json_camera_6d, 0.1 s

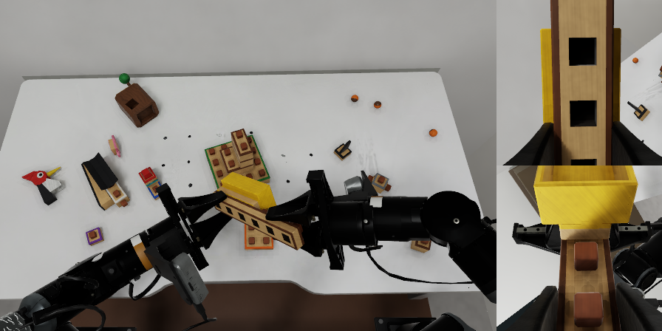R 43 82 535, -91 7 42, 29 82 50, 31. L -43 68 612, 84 -47 27, 30 82 48, 31. Camera 850, -1 -44 -90
{"right": {"position": [0.043, 0.082, 0.535], "rotation": [0.307, -0.571, 0.761, 0.289, 0.818, 0.497], "gripper": 0.031}, "left": {"position": [-0.043, 0.068, 0.612], "rotation": [0.450, 0.323, -0.832, 0.300, 0.823, 0.482], "gripper": 0.031}}

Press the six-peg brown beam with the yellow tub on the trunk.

{"right": {"position": [0.043, 0.084, 0.536], "rotation": [0.311, -0.561, 0.768, 0.289, 0.825, 0.486], "gripper": 0.000}, "left": {"position": [-0.042, 0.069, 0.611], "rotation": [0.445, 0.340, -0.828, 0.294, 0.818, 0.494], "gripper": 0.046}}
